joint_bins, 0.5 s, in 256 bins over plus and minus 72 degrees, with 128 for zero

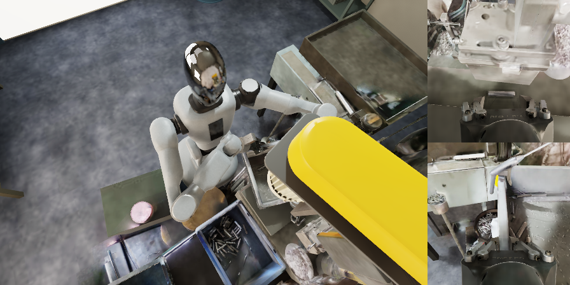R joints 16 80 -68 128 107 -28 46, 221 251 90, 17 74 -65, 98 -22 0, 20. L joints 154 45 -102 -91 -144 17 -60, 638 229 1, 50 11 -86, 22 -98 0, 68. Camera 449 -196 1212, -32 16 -93, 45 89 0

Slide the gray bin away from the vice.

128 128 128 128 128 128 128 0 126 131 135 133 126 127 134 168
